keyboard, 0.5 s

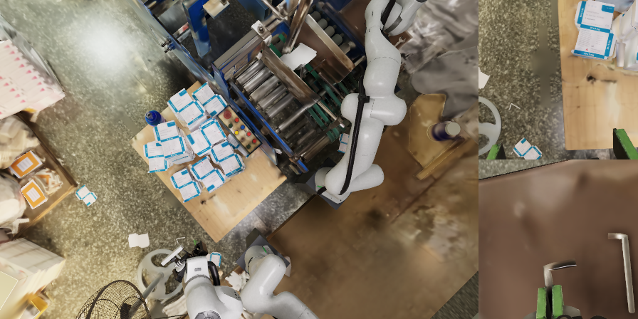R 681 1167 822, 0 92 38, 64 29 -71, 6. L -200 991 -274, -35 89 30, 70 3 72, 88. Camera 1466, 0 100 8, 100 0 0

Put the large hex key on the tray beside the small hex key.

R> d4 f35 w12 x6
